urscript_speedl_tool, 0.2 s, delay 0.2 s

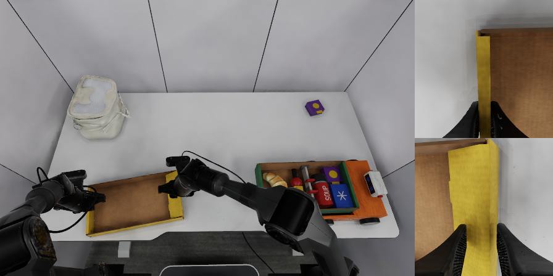R -95 811 249, -29 95 9, 95 27 17, 26. L -381 827 202, -1 100 4, 98 0 19, 9. Camera 856, 0 87 49, 100 0 0

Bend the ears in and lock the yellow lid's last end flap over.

speedl(in_tool([0.007, -0.004, 0.021, -0.23, 0.00, -0.05]), a=5) # right
rq_move(187) # right
speedl(in_tool([0.000, -0.003, 0.000, 0.00, 0.00, 0.00]), a=5) # left
rq_move(255) # left
